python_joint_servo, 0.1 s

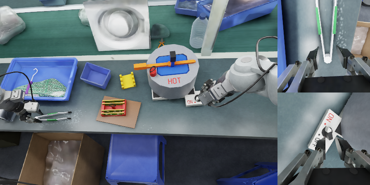R joints -111 -57 65 103 34 -3 -38, 512 -115 82, 27 22 -94, 72 60 35, 25. L joints 109 34 -24 -61 -50 -23 59, 404 642 16, 1 -7 -100, -98 -17 0, 37. Camera 141 34 850, 44 15 -89, 8 -99 -12
right.servo_j([-1.934, -1.000, 1.138, 1.794, 0.599, -0.057, -0.668])
right.gripper.move(0.025)
left.servo_j([1.903, 0.587, -0.414, -1.056, -0.869, -0.402, 1.035])
left.gripper.move(0.037)

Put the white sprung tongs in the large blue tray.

right.gripper.move(0.026)
left.gripper.move(0.039)
